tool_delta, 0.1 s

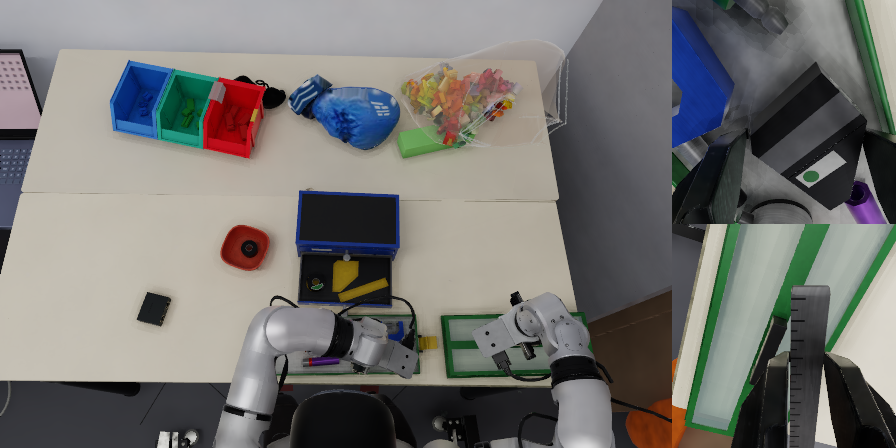R 325 911 160, 0 100 2, -39 -2 92, 16. L 72 998 134, 2 100 -1, -41 0 -91, 55. Camera 1018, 2 93 37, 100 -2 0

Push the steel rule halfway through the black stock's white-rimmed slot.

R500500500500500500484 L500501499500519501499
